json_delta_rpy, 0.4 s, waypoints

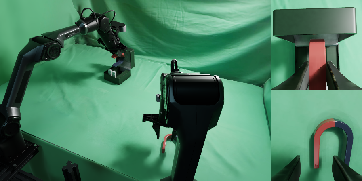R 233 -188 58, -1 -1 -100, 25 -97 0, 39. L 552 181 139, 47 -8 -88, -17 -99 0, 20. Camera -304 -330 655, 72 35 -60, 44 -90 1

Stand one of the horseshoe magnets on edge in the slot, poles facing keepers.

{"right": {"position": {"x": 0.0, "y": 0.1, "z": -0.2}, "rotation": {"roll": -0.4, "pitch": 0.0, "yaw": -0.4}, "grip": 0.40}, "left": {"position": {"x": 3.3, "y": -2.1, "z": -36.2}, "rotation": {"roll": 0.2, "pitch": -0.1, "yaw": 0.4}, "grip": 0.00}}
